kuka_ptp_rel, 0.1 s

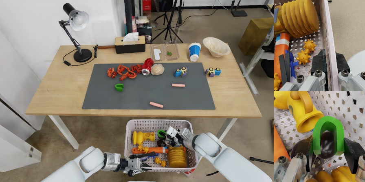R joints -57 -42 42 128 111 -25 -21, 402 -109 -54, 47 54 -70, 83 -54 15, 40. L joints 50 51 -46 -138 -116 1 45, 214 -29 -18, 4 -82 -57, -99 3 -10, 4. Camera -3 -14 863, 62 5 -78, 2 -100 -5

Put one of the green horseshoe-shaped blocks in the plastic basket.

R: PTP_REL {A1 -0.38, A2 0.14, A3 -0.26, A4 -0.05, A5 -0.46, A6 0.31, A7 -0.08}
R: GRIP(0.0)
L: GRIP(0.0)
